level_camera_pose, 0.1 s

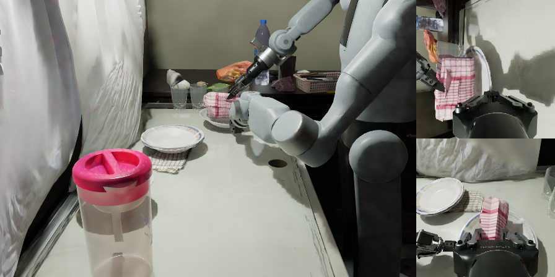R 73 441 1498, -70 70 -15, -8 13 99, 36. L 84 524 1413, -15 50 85, 8 87 -49, 3. Camera 553, 0 38 93, 100 0 0
R518610624430570485492513599036 L521631603485550585508587451003

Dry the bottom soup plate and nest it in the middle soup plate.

R518611625430570485492513599031 L521631603485550585508587451000
